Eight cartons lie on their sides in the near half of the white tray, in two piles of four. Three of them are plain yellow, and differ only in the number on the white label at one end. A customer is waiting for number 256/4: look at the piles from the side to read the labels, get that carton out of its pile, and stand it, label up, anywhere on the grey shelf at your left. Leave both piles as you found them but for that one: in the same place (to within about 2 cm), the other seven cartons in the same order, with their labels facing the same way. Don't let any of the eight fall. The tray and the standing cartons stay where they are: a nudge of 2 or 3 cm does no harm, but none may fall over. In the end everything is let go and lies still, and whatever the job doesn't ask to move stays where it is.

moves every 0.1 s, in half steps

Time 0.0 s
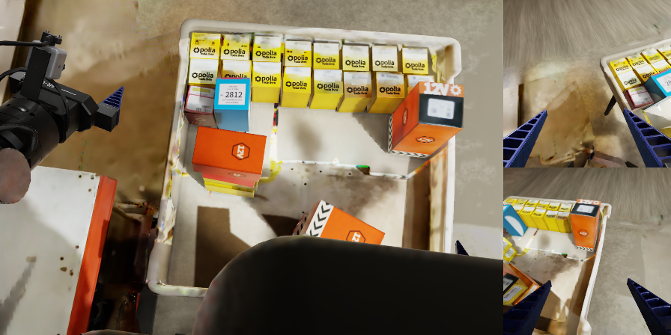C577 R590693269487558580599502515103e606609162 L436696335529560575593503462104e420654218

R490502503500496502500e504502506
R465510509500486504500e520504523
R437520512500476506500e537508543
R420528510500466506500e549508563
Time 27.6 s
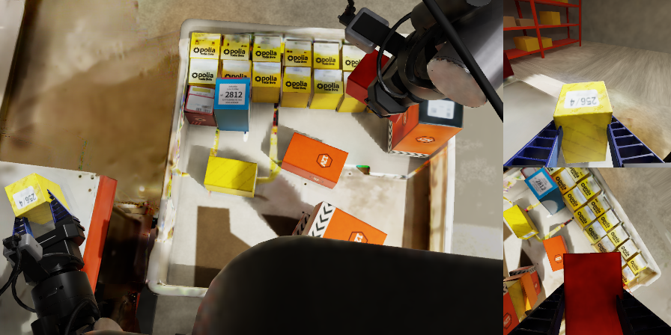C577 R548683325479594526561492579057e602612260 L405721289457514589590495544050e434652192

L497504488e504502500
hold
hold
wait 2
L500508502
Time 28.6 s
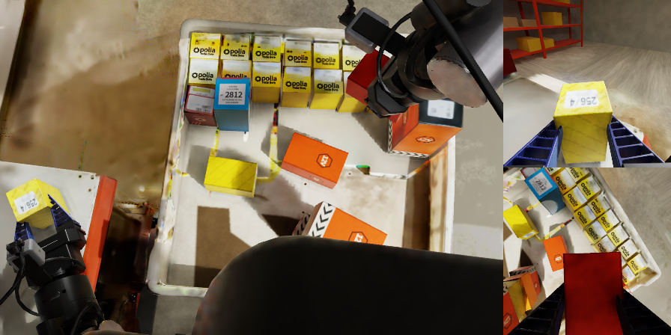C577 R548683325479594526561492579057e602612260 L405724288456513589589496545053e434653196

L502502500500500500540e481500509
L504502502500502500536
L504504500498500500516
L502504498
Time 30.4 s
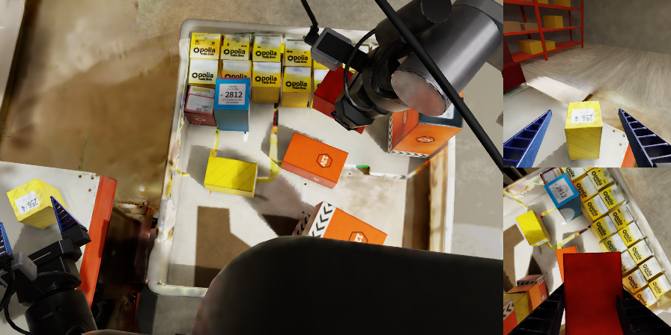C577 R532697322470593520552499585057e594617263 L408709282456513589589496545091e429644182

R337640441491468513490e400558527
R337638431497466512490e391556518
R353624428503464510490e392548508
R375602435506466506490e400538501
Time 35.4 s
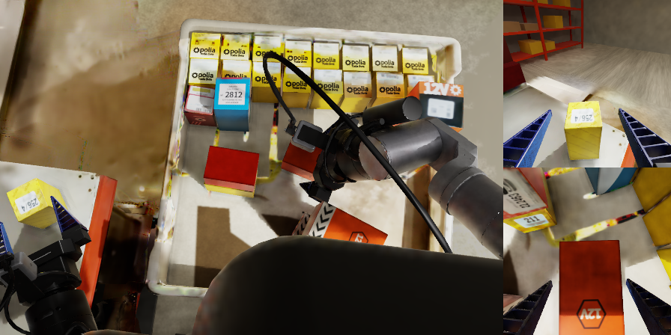C577 R529745311456588517538501592101e580641252 L408709282456513589589496545091e429644182

R502500502502500500460
R502500500502500500460
R502502498500500498460
R502502498500500498460
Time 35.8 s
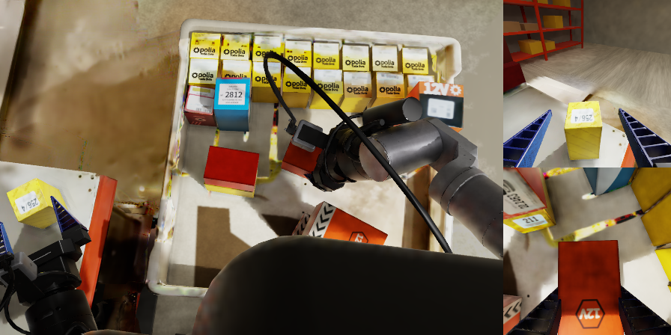C577 R529745312457588518539500592059e580641252 L408709282456513589589496545091e429644182

R500500500500498500460
R500502500500500500460
R502498500500502500460
R500492500500500500460
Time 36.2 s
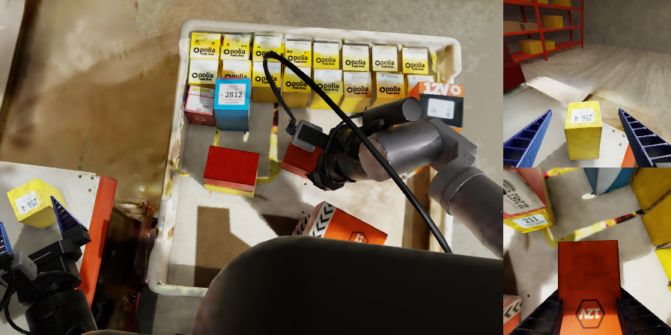C577 R529745311457588518539500592055e581641252 L408709282456513589589496545091e429644182

R500492500500498500460
R498496500500498500460
R498496502500500500460
R498496504
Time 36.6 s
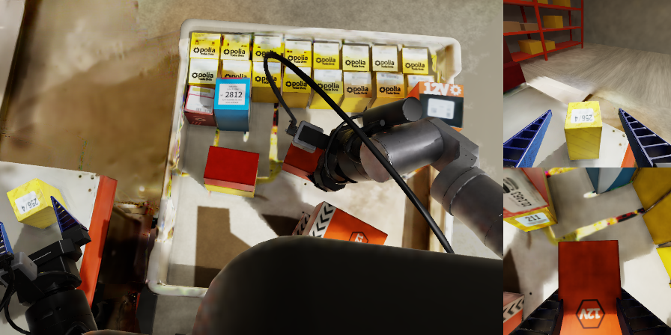C577 R529745311457589517539501592055e581640252 L408709282456513589589496545091e429644182

R496496504
R498496504
hold
hold
R485474515500498502490e501490510
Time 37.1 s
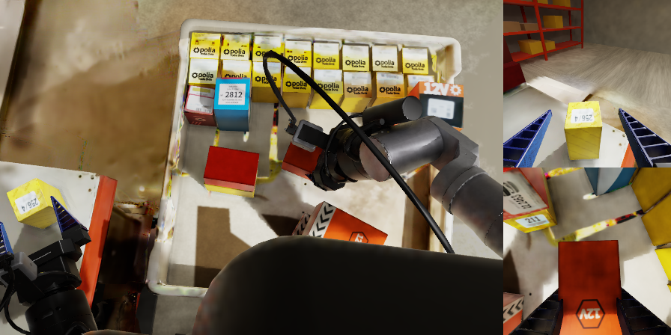C577 R529744311457589517538501592055e581639254 L408709282456513589589496545091e429644182

R449408540498492504490e505464536
R412334558498486506490e505432564
R400294555502480504490e505410574
R424314527502480498490e502412562
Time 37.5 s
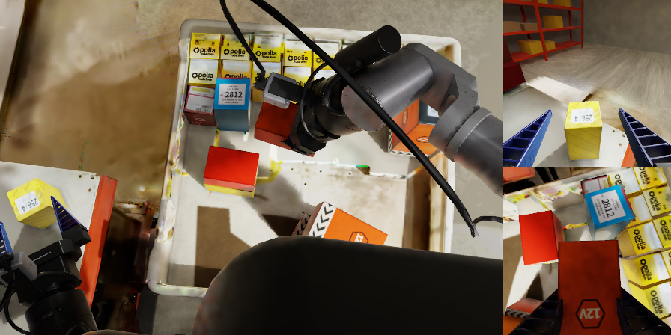C577 R514712320454588511529503596056e582627264 L408709282456513589589496545091e429644182

R456378505502486494490e499438538
R484450499502492496490e499474514
R498490498
hold
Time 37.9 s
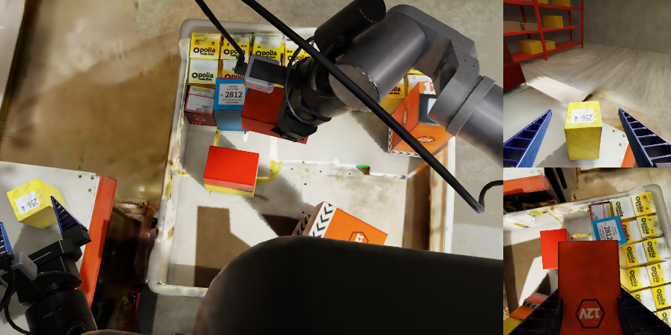C577 R510701320455589509524502597056e581621268 L408709282456513589589496545091e429644182

hold
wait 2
R475524484500498502490e488508501
R416568442502490504490e462524501
R372598397504482506490e440534500
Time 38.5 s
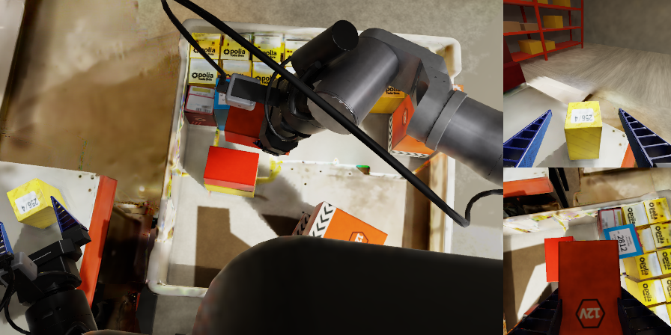C577 R499709313453588510521500598057e578623268 L408709282456513589589496545091e429644182

R395578399502482506490e450528498
R456534447500490502490e478512498
R493508492
hold
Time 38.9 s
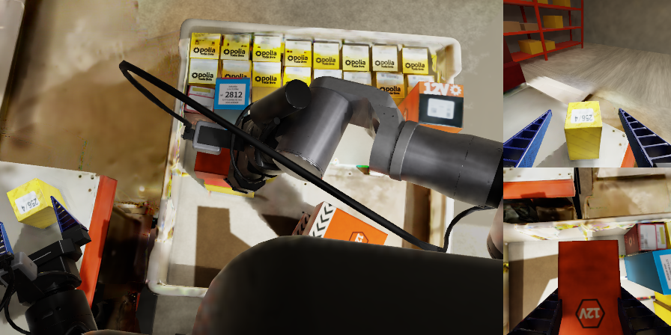C577 R489716304451587507515500599058e572626268 L408709282456513589589496545091e429644182

hold
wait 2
R498504500
R500508500
R500506498
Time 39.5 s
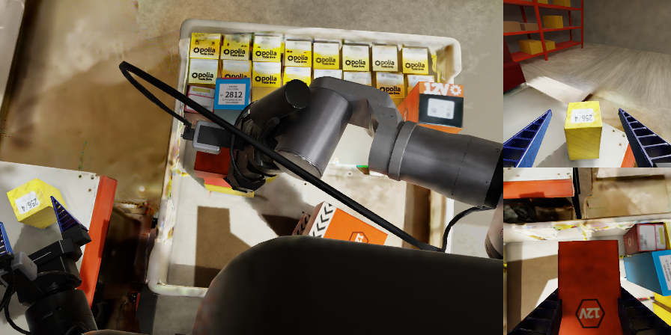C577 R489717304451587507515500599058e572626268 L408709282456513589589496545091e429644182

R502504498500500500540
R500500498500500500540
R500500498500500500536
R502502498500500500516
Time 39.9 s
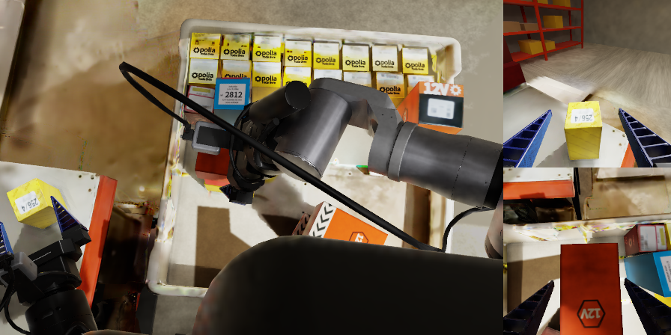C577 R489717304451587508515500599097e572626268 L408709282456513589589496545091e429644182

hold
hold
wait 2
R506488500e508496501
R522458500496500500500e532486500
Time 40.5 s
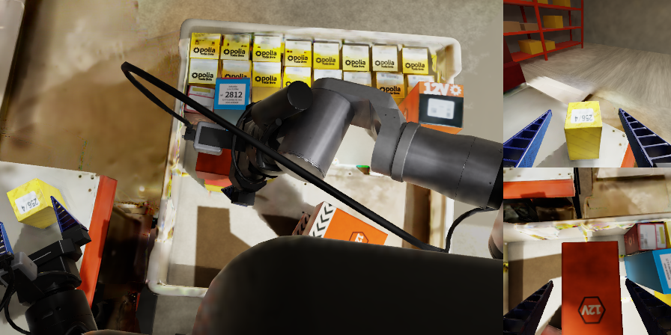C577 R491715303451587507515500599099e574625267 L408709282456513589589496545091e429644182

R538422501e556474498
R544402503e568466495
R542406497502498502500e564466493
R530434498e544474493
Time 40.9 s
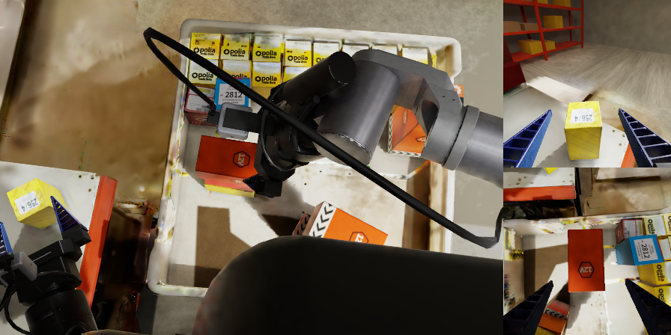C577 R500698304451587507515501599099e585620267 L408709282456513589589496545091e429644182

R510470497e518488497
R500492498
hold
hold
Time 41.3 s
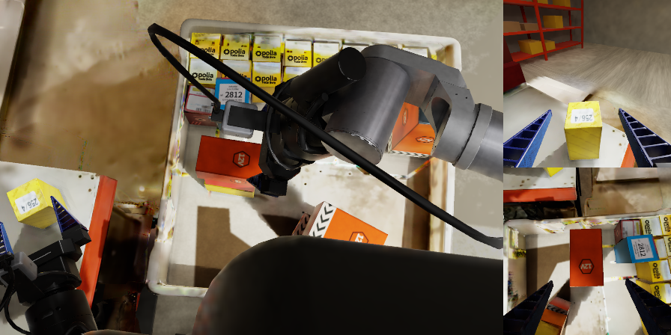C577 R501696303451587507514501599099e587619266 L408709282456513589589496545091e429644182

hold
hold
hold
hold
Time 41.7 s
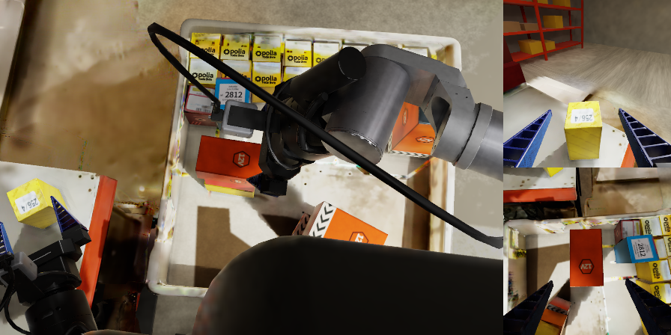C577 R501696303451587507514501599099e587619266 L408709282456513589589496545091e429644182

hold
hold
hold
hold
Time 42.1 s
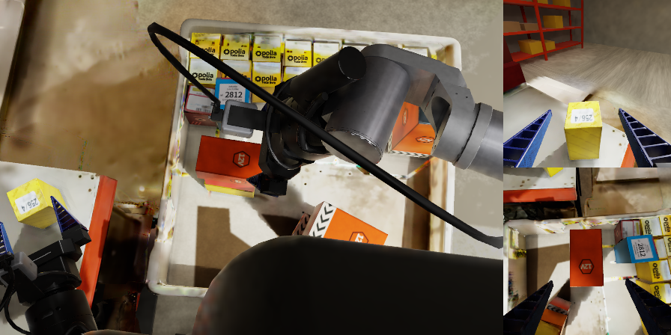C577 R501696303451587506514501599099e587619266 L408709282456513589589496545091e429644182

hold
hold
hold
hold
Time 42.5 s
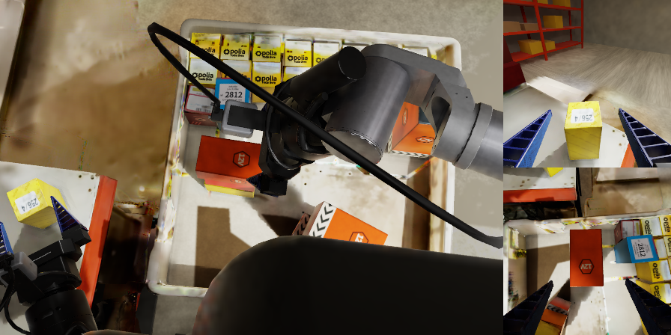C577 R501696303451587506514501599099e587619266 L408709282456513589589496545091e429644182

done
